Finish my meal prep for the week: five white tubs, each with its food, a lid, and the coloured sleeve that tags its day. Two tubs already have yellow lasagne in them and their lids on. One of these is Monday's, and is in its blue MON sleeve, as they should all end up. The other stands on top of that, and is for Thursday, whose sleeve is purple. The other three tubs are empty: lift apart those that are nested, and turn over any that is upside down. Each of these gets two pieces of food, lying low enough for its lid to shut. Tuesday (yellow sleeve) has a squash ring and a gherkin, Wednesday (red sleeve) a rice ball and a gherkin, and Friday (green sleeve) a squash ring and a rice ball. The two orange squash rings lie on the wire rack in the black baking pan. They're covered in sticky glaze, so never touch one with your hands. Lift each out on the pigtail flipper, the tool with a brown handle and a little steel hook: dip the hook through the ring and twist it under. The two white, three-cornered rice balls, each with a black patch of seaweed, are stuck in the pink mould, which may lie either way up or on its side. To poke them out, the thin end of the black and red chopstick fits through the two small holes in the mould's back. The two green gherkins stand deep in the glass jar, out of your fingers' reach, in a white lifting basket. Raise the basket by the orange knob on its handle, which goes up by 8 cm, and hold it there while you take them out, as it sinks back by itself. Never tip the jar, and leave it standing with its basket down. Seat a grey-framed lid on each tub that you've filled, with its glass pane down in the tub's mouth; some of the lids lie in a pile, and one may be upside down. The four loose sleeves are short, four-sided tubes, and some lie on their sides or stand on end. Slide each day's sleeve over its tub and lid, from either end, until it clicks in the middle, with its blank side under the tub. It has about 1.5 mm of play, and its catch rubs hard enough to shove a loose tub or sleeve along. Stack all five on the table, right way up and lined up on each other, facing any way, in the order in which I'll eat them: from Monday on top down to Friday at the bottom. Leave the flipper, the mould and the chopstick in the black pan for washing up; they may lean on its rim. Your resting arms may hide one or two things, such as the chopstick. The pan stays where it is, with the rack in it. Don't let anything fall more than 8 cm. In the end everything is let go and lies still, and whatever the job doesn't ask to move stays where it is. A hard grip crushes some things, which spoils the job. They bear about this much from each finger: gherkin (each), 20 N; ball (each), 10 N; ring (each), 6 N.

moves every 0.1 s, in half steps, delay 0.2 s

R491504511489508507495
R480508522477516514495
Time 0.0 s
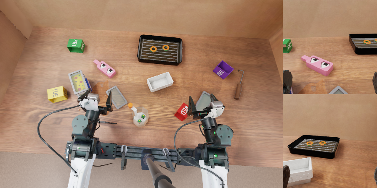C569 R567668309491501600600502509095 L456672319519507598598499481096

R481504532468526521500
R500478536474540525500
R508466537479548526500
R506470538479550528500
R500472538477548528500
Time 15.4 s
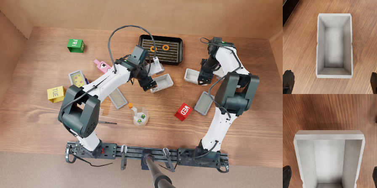C569 R588703351498600498467497406091 L518688340554582519533499406090

R499478510506500499500
R499478510506500499500
R499478510506500499500
R499480510506500499500
R499484508
R498486504
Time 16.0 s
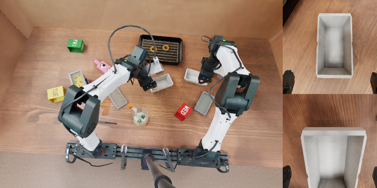C569 R588702352498600499467498406091 L518688340554582519533499406090

R498488504
R498490502
R498492502
R498494500
R498498500
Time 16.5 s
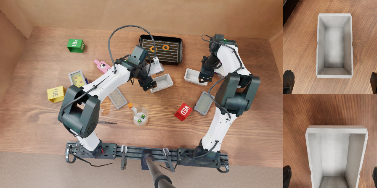C569 R588701353499600500467500406091 L518688340554582519533499406090

hold
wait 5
L508528499
L516552496
L515574486496502502500
L503588474489502507500
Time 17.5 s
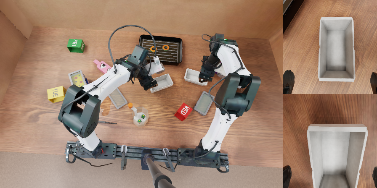C569 R588700353499600501467500405091 L521687343557579523533503406090

L493568475489500509500
L494556480491500507500
L497548486494500505500
L497554486492500505500
L492556481491500507500
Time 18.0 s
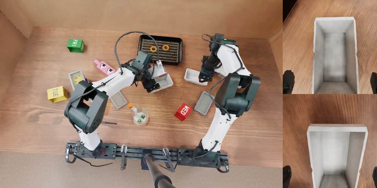C569 R588700353499600501467500405091 L524696343556580521532503405090

L490550481491500507500
L490540481493500507500
L490540483492500505500
L492542485492500505500
L492546483492500505500
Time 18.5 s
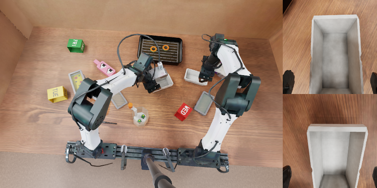C569 R588700353499600501467500405091 L525699343556580521532502405090

L490542481493500507500
L488536479491500507500
L488532481492500505500
L486530481492498505500
L486528481492500505500
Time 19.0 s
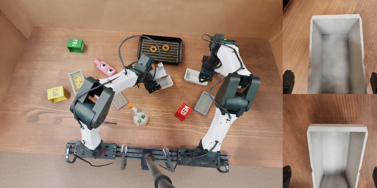C569 R588700353499600501467500405091 L525702343556580521532502405090

L486528479493500507500
L488522485494500505500
L493514491
L495508494
L498504496
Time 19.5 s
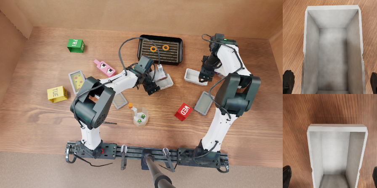C569 R588700353499600501467500405091 L524705341554582519532500405090

L498504496
hold
hold
hold
hold
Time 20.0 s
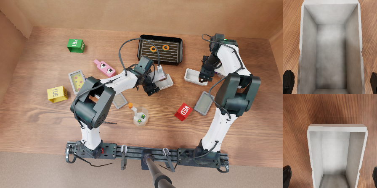C569 R588700353499600501467500405091 L524705341554582518532500405090

L500498500500500500460
L500498500500500500460
L500498500500500500460
L500498500500500500460
L500498500500500500460
R511482493503492492500
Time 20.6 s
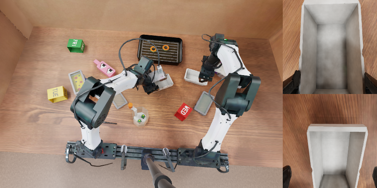C569 R588700353499600501467500405091 L524705341554582519532500405070

R523462488505484485500
R540460478508472477464 L505484506
R553470469511466469464 L509468509
R563488464509460465484 L511452513
R566498459504460461500 L511442513
R574502456504460461500 L514432515507500493490
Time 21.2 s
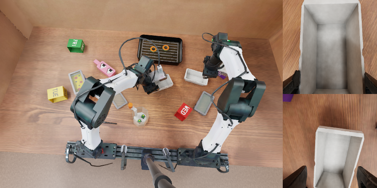C569 R591694351508599510483511402056 L523705340552584516532498405070

R576502454504460459500 L514420519509500493490
R574498454504458459500 L516408520513500491490
R572500455502458460500 L519398524515500488490
R570502455500458460500 L509390527517490486490
R568504453500458460500 L497388530519478486490
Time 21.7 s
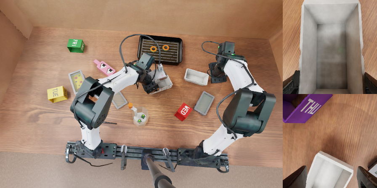C569 R602694346525593525511523403056 L522701339549587512533494406070

R565504451500458460500 L487408529517466488490
R563504451498458460500 L479434526515456490490
R561506452498458460500 L470462521509450493490
R560508452498458462500 L463484516506446495490
R556510452496458464500 L466486518505444493490
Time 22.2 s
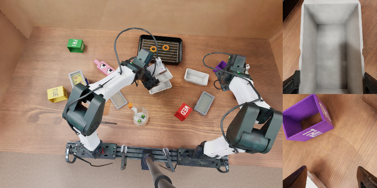C569 R614693340538582542540526412056 L519692342547584526549499413070

R550512457497456466500 L466482518507444493490
R544512459499454466500 L466478520509444493490
R540514460499452466500 L464476520509442493490
R538514462499452468500 L464478522509442493490
R535514464501452468500 L462480522512442495490
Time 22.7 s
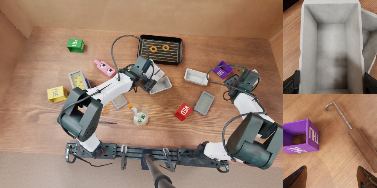C569 R627692333546569556564518426056 L512696342535585538575499433070

R533516467503450468500 L462480522512442495490
R529516469503450470500 L462480522512442495490
R528530477501452472500 L458486520512440495490
R525550487500454476500 L456490520512440497490
R507558489495464488500 L454496519510440497490
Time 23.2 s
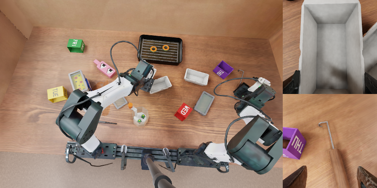C569 R639689328545552572583505444056 L506698343521585548592500461070

R489550491492476497500 L451502517510440499490
R483528496496484498500 L451510515508440499490
R489524493498492500500 L455516513506440501490
R491526491496494502500 L461524514506446501490
R493528489496496504500 L469522515508452499490
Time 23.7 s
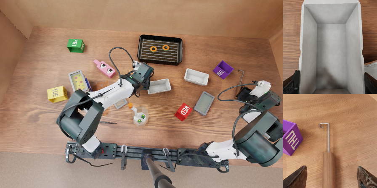C569 R641693328538550578590499457056 L499700344503584554600500494070

R495524490496498504500 L478512518510462499490
R497516492 L485506516510474499490
R500506496 L491504515510484499490
L495504515508490499490
L495510513508494501490
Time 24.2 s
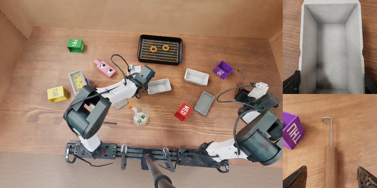C569 R639697327536552578591500458056 L495706345492584553599501515070

L495514511506494503490
L493514509506496503490
L495506509506496503490
L495502507504496504490
L495502507
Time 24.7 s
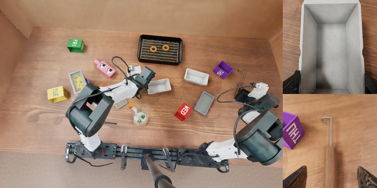C569 R640697327536552578591500458056 L495708345491583555599500516070

L495502507
L495500507
L495502507
L495500507
L496500504
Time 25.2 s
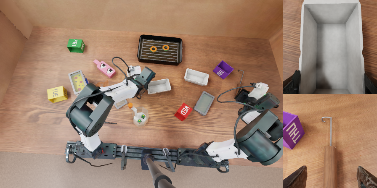C569 R640697327536552578591500458056 L495708346490583555599500517070

hold
hold
hold
hold
L500498502500500498523
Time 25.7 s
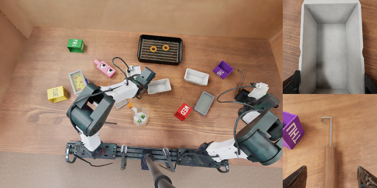C569 R640697327536552578591500458056 L495708346489582556598501518070

L500500502500500498523
L500498502500500498518
hold
hold
hold
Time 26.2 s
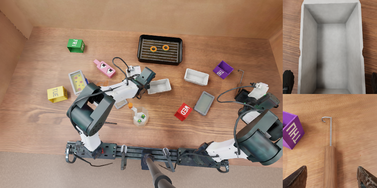C569 R640697327536552578591500458056 L495708346489582555598501518091

L504486500
L506476497
L507456493
L511436493
L518432502509500491500
L523436512513502489500
L519452510511502491500
L517462508507502493500
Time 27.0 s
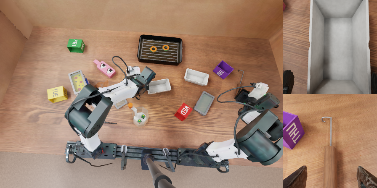C569 R640697327536552578591500458056 L493706343487584553598504518091

L517462508507502493500
L517462508507502493500
L515466507508500495500
L509478505506500497500
L502492502
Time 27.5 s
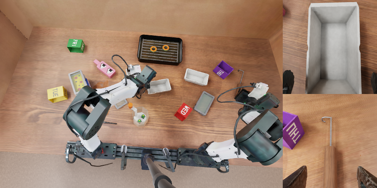C569 R640697327536552578591500458056 L495702344489583555598501518091

hold
hold
R504524516
R509546533
R510564537
R510554541
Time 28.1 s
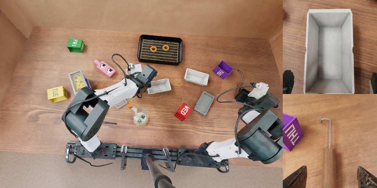C569 R641700328537551578591499458056 L496701345489582556598501518091

R512528543
R518512542506502497500
R518508538
R516506535
R513502531
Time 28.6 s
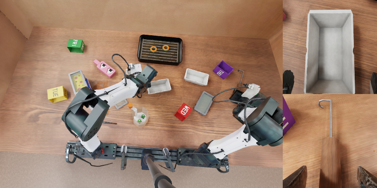C569 R642712332536553577591500458056 L495701345489582556598501518091

R513498531
R513496531
R513494531
R511496531
R511492529
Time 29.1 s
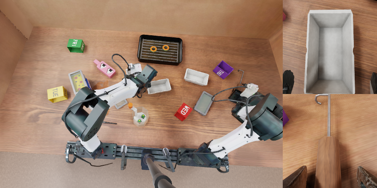C569 R643716334536554576590500457056 L495701345489582556598501518091

R509492525
R506492521
R504492520
R504492520
R504492520
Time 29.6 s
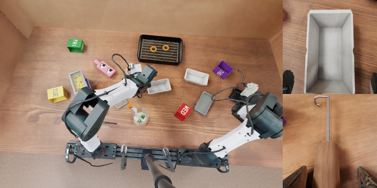C569 R644716335536553577590500457056 L496701345489582556598501518091

R503492514
R503492508
R502494504
R500496504
hold
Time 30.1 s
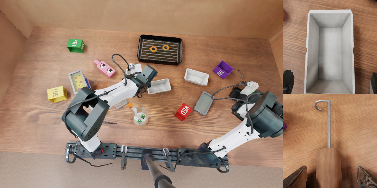C569 R645715337537552577590500457056 L496701345489582556598501518091

hold
hold
hold
R500498500500500498460
R500498500500500498460
R500498500500500498466
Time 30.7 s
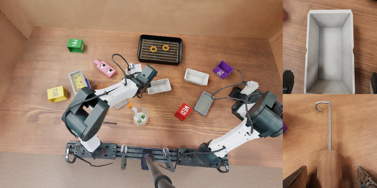C569 R645715338537552577590500457034 L496701345489582556598501518091

R500500498500498500476
R500500498500498500476
R500500498500500500476
L480478496
L461456494
L461454496
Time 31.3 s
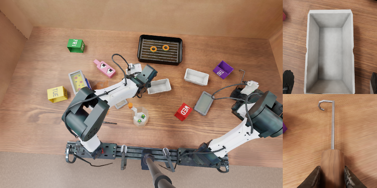C569 R645715338537551577590500457025 L495700344489582556598501518091

R502488502 L446466503
R502476504 L428488505
R505470506 L426498503492504503500
R495442509500498498490 L432496505494506503500
R485416516498496498490 L436494504494508501500
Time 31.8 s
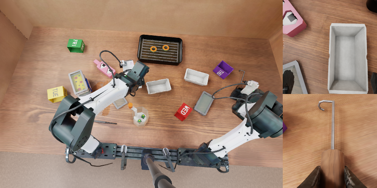C569 R644715337536554576590501457025 L484692345488581557598500521091

R478394522500496496490 L432496503494508501500
R493404527507498489490 L456498502496510500500
R487406529505498489490 L458498502496510500500
R472418525498498496490 L452498505496510500500
R461408530498496496490 L438496506496508500500
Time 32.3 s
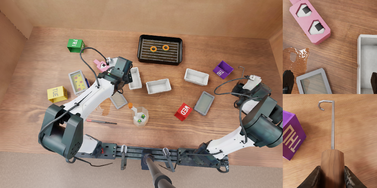C569 R639704339532559574591501460025 L472689346487581557598500521091

R479410532505498491490 L456498504496508500500
R481408530505500493490 L482504500496510500500
R471416527500500498490 L498510498496510498500
R459406530498500498490 L502510498496508498500
R475410531506500495490 L502508498498508498500
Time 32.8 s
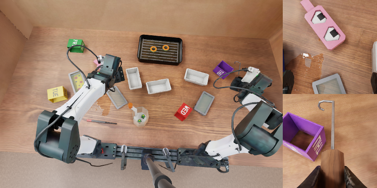C569 R630695342526566570593501464025 L463687347487582556598501521091

R473414533506502495490 L500508498498506498500
R461426530500502498490 L500508498498506498500
R443426536498500500490 L500506498
R463428532506502497490
R463434532508504497490
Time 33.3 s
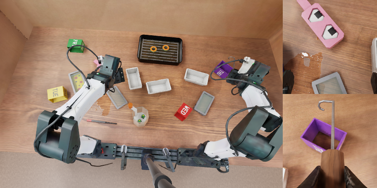C569 R619685347521572566595501468024 L463688347489582556598501518091

R453446531502504500490
R435450537498500500490
R457450532
R459462534502504500490
R451478533498506502490
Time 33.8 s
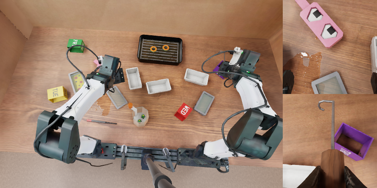C569 R606678354517574565596501473024 L464688347490583556599501517091

R434484541496502502490
R453490533
R457494530494504503490
R451492535492506505490
R434490543494502505490
